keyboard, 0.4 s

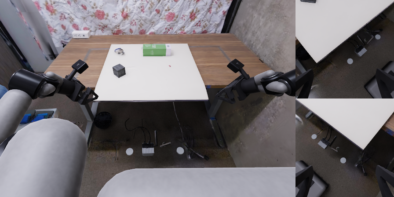R 323 424 454, -43 75 51, 76 0 65, 89. L -249 423 450, 42 74 52, 78 1 -63, 89. Base. Camera 557, 0 72 70, 100 0 0

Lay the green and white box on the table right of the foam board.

B 20 -1 0.0
